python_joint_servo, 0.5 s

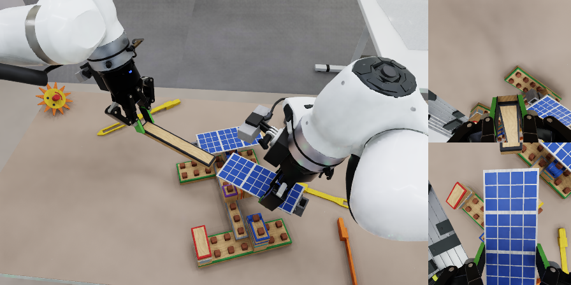R joints -86 42 129 -144 -35 126 2, 357 -119 174, 12 24 -96, 89 -45 0, 72. L joints -29 0 11 -112 -16 110 -74, 505 178 184, -11 -24 -97, 90 -44 0, 31. Camera 7 -29 738, 63 5 -77, 8 -100 0
right.servo_j([-1.508, 0.739, 2.250, -2.505, -0.608, 2.196, 0.034])
right.gripper.move(0.072)
left.servo_j([-0.500, -0.005, 0.185, -1.959, -0.278, 1.925, -1.294])
left.gripper.move(0.031)

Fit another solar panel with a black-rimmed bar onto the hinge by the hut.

right.servo_j([-1.510, 0.739, 2.253, -2.505, -0.611, 2.195, 0.036])
right.gripper.move(0.032)
left.servo_j([-0.509, -0.002, 0.179, -1.964, -0.285, 1.932, -1.295])
left.gripper.move(0.000)
